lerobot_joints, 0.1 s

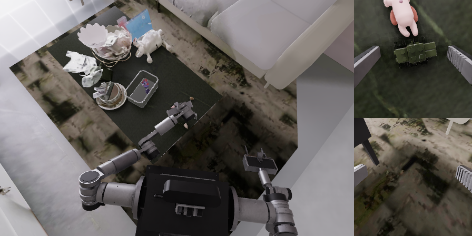R joints 65 -68 -68 -137 27 64 3, 320 -412 115, 79 -3 -61, -2 -100 2, 92. L joints -131 -123 125 -44 12 88 -78, 545 79 24, 26 9 -96, 51 -86 6, 72. Camera 60 49 1223, 34 2 -94, 11 -99 2
{"right_j1.pos": 65.3, "right_j2.pos": -68.4, "right_j3.pos": -68.4, "right_j4.pos": -137.5, "right_j5.pos": 27.3, "right_j6.pos": 63.9, "right_j7.pos": 3.2, "right_grip.pos": 100, "left_j1.pos": -131.5, "left_j2.pos": -122.8, "left_j3.pos": 125.2, "left_j4.pos": -43.9, "left_j5.pos": 11.6, "left_j6.pos": 87.9, "left_j7.pos": -77.7, "left_grip.pos": 78}

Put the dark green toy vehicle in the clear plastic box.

{"right_j1.pos": 65.3, "right_j2.pos": -68.4, "right_j3.pos": -68.4, "right_j4.pos": -137.5, "right_j5.pos": 27.3, "right_j6.pos": 63.9, "right_j7.pos": 3.2, "right_grip.pos": 100, "left_j1.pos": -132.3, "left_j2.pos": -121.3, "left_j3.pos": 128.7, "left_j4.pos": -42.4, "left_j5.pos": 7.6, "left_j6.pos": 86.4, "left_j7.pos": -80.0, "left_grip.pos": 36}
